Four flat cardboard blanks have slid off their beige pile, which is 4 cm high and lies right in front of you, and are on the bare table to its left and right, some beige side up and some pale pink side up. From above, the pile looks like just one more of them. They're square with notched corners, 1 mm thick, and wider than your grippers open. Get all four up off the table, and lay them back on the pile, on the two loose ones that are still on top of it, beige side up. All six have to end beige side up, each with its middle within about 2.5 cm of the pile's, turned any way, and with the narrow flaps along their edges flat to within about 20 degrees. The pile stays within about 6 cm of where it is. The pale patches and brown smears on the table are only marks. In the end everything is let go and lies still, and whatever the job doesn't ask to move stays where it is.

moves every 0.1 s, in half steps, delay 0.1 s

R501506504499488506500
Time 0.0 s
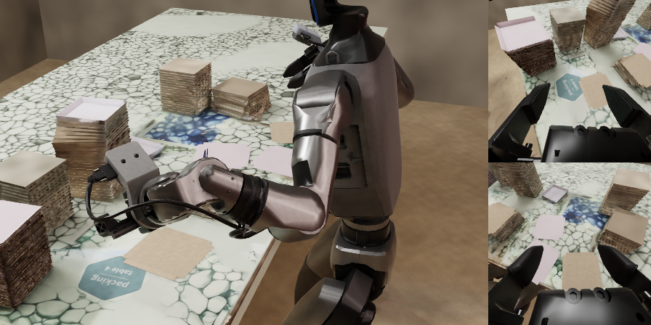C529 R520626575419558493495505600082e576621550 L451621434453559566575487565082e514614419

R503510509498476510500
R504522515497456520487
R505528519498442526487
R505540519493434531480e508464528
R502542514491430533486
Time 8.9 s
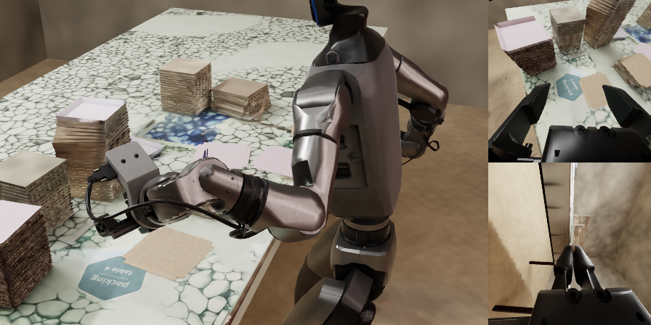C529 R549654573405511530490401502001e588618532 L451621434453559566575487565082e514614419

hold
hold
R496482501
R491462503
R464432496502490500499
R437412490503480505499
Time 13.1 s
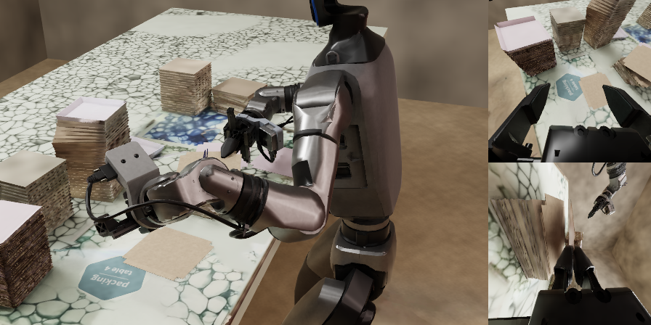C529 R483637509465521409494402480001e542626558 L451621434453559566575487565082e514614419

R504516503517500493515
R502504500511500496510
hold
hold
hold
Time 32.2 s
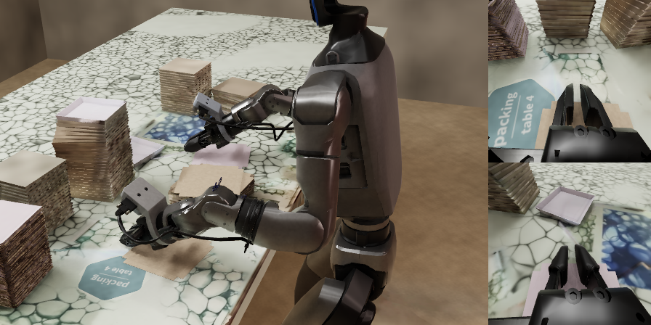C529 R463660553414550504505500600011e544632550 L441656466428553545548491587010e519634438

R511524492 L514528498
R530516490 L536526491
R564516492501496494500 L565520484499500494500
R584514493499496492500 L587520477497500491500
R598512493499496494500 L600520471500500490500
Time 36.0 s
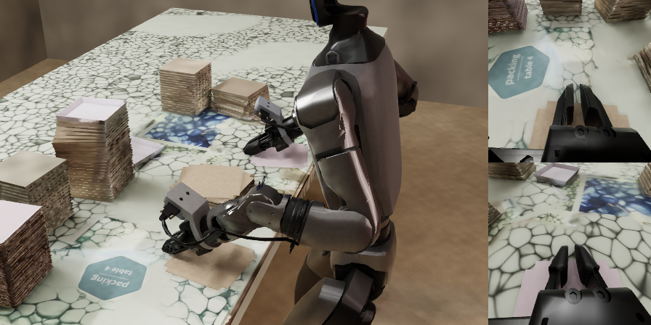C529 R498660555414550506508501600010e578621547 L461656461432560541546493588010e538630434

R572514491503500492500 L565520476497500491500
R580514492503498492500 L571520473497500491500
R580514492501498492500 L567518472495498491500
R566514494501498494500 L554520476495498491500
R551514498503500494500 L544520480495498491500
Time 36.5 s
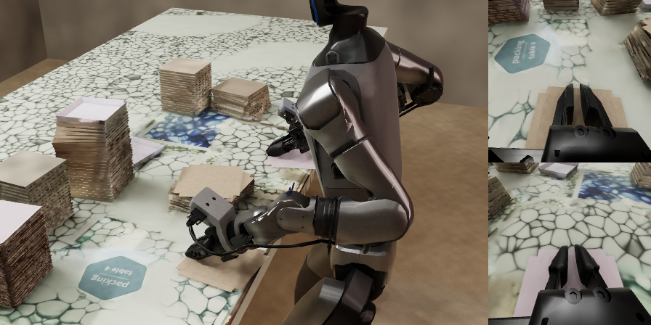C529 R512660553414550506508501600010e588612542 L473656457431560541546493588010e548624433

R531490499503500492500 L528492486496500489500
R520464501501500492500 L522464489496500489500
R529448498473512502500 L532450487474512510500
R535436497449528518500 L541444486456526536500
R547450499427538525508 L549458481437538553509
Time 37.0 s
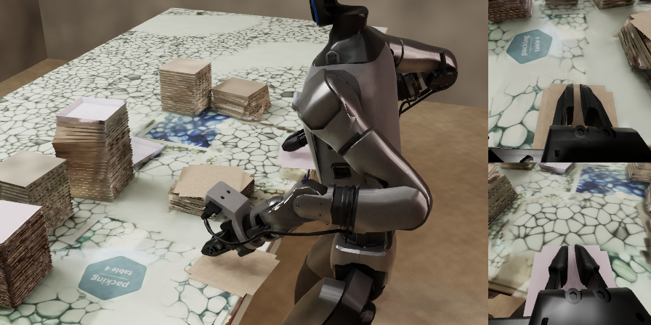C529 R521655552416554505515513598010e593602538 L481651453432565535550505587010e555616432

R547460499420540530508 L546464489432544560509
R556476503414542529510 L552478490426546559510
R564486504411542527506 L560486489422546557506
R572492503411540527509 L571496483422552557509
R578494504409538526507e502484490 L579502476424558557507
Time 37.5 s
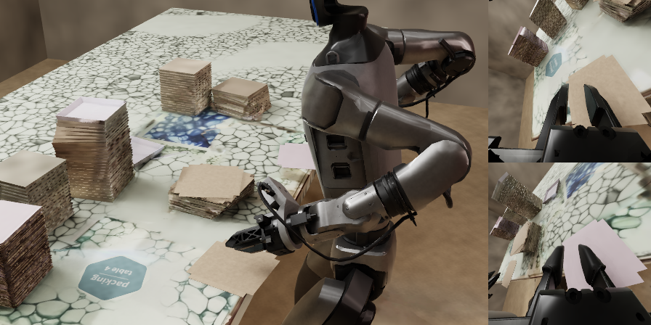C529 R533651547407537501529572563025e596594531 L493646449416548525554570548026e565602434

R587502501409534524510 L582508464431562554509
R591504500411532523507 L584512456437562551506
R579506502430524518506 L571516458452550537506
R562506502448518512500 L558514466465538527500
R538506502473510504500 L536510479482520511500
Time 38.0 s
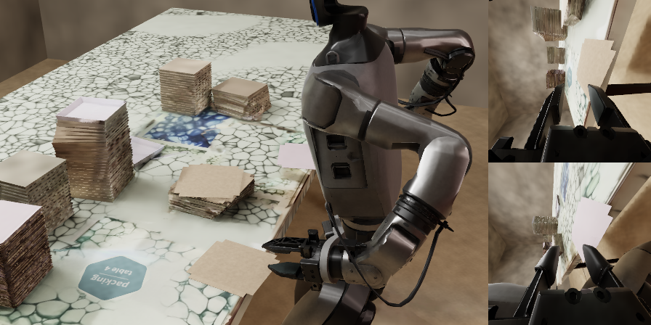C529 R547651544402520500520598508036e596593532 L508648442414527544528596495037e565602432

R524506502488508498500e502506490 L521510485490508502500
R512504502496504497500e502504486 L511506492
R510504502 L509506493
R510506502 L509504493
R512506502 L509504493
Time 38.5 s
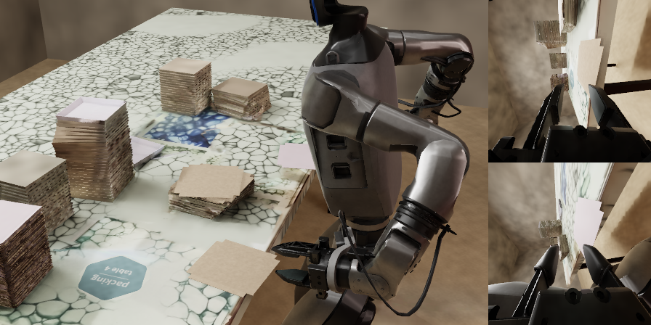C529 R548651544402519502519598502036e596595532 L509648441415527546525596490037e564602431

R510504502 L507504493
R506502501 L505504497
hold
hold
hold
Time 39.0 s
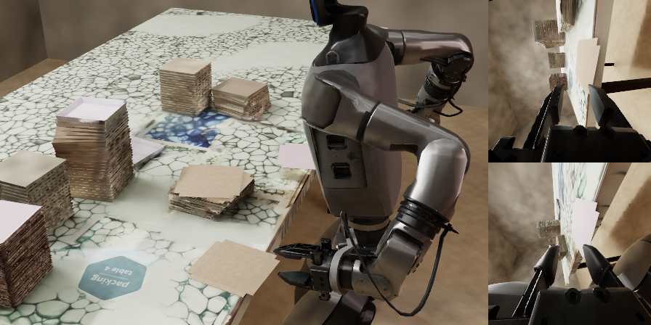C529 R550652544402520502520598502036e595597532 L510649440416528545526596489037e563604431

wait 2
R500516500499502506500 L500516500503500505500
R500532500500500512500 L498532502507500509500
R492550499499500518500 L487550508510500514500
R486558498501500520500 L480558513511500518500
R470542497498500514500 L468544521508500511500
R458524496 L463524527
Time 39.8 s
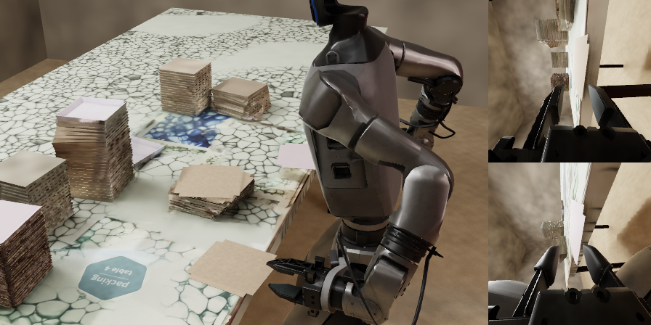C529 R545661545400506504506600502036e593607533 L506658442413515547515599496037e559612431

R460506496 L470506524
R462500498 L471498520
R478498501500500502463e498508490 L482498513504500503462
R486496502499502504463e500508490 L489498508504500503462
R492496501502500502477 L491494507503500505477
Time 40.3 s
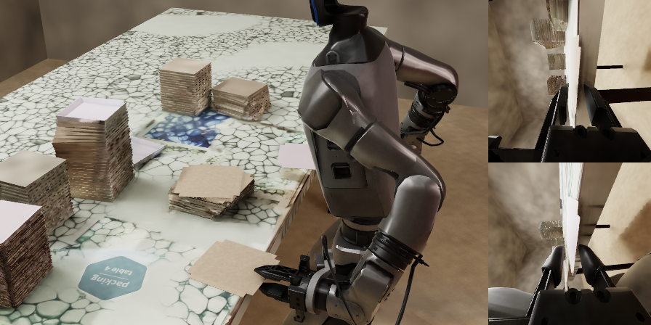C529 R540662544400507504507600501003e591611533 L502660444414518547518598495004e557615432

R492498501 L491492507505500505500
R494498501 L491496507
R496500499 L491496507
R496500499 L491496505
L491496505
L491496505
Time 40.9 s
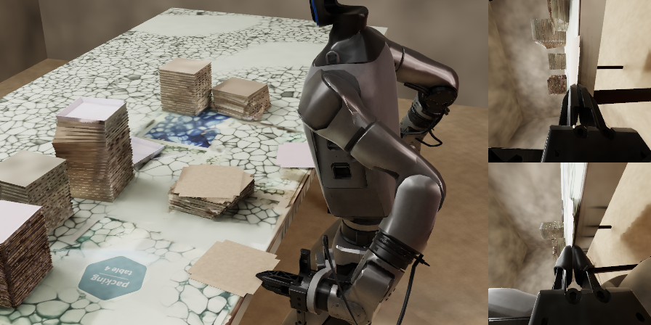C529 R540662544400506503506600502001e592611532 L502659444413517547517598495001e557615432

L491496505
L491496505
L491496505
L491496505
L491496505
L491496505
L491496505
L491496505
L491496505
L491496505
L491496505
R496484501508500499500 L489478506
R491466503516498499500 L485460508
R475430504550494502500 L464426523501508506500
R454402507580488506500 L450408535501516504500
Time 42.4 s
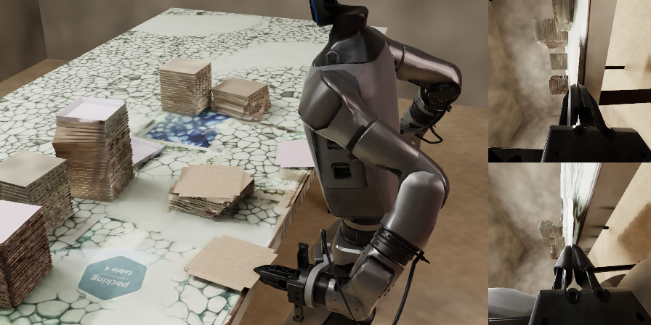C529 R539658544400509502509599512001e593608530 L500654446414517548516599495001e557613430

R435398502603480512500 L435406565502534502500
R423404498609474513500 L429416590502548500500
R422430492611472515500 L433442617500562498500
R427448489613472516500e489540478 L443460631500568498500
R433472490613476516500e479560479 L466482642501566496500
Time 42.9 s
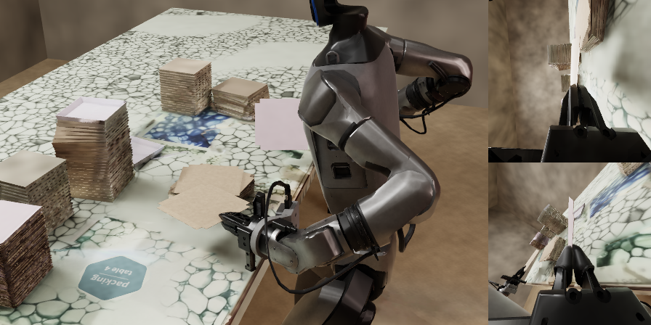C529 R524641547401503490494562578001e594605525 L485639465437517576511599487001e547612423

R440486493615480514500 L487494646501562492500
R444494493615480514500 L504502618501548492500
R448496494615480516500 L512504589499536492500
R450500494613482516500 L511506544499518492500
R452502495613482518500 L507504519499508496500
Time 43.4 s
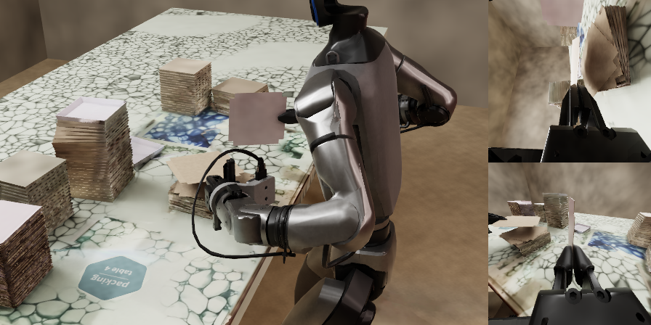C529 R510637549402504479479481596001e587619524 L484638487467519592509598483001e529620421

R453502489608478519500 L503500505
R456502483604476518500
R467502481581478515500 L500496502
R475502480559482513500 L500496502
R488502488531490507500e478518501
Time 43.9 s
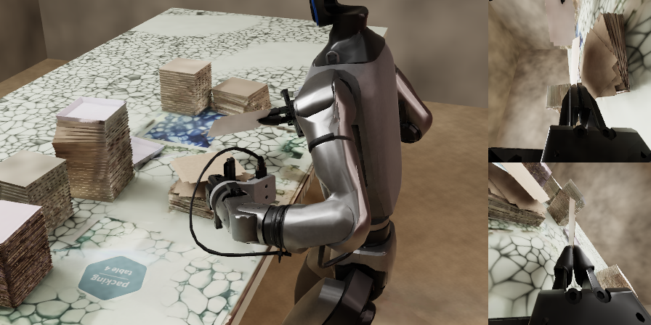C529 R500634546405510469473422557001e579628527 L484639488467520592510598483001e528620421

R495498493514496504500
hold
R498496498
R498496498
R498494498
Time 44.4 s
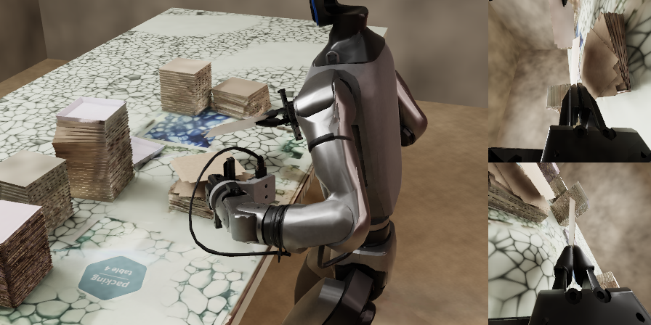C529 R499634546406511468473419552001e577630527 L484638488467520593510598483001e528620421

R498496500
R498496500
R498496500
hold
hold
